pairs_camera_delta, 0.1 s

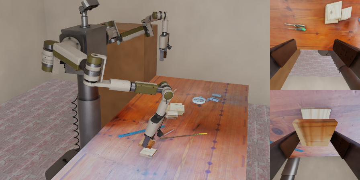R 67 272 1582, -31 83 46, -43 30 -85, 69. L 203 -233 2171, -3 93 36, -31 33 -89, 84. Camera 867, 0 -94 -34

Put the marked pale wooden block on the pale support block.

R: position x=+7 y=-1 z=-9 rotation rx=+0.3 ry=+0.1 rz=-0.3 grip=-41 | L: position x=+0 y=+0 z=+0
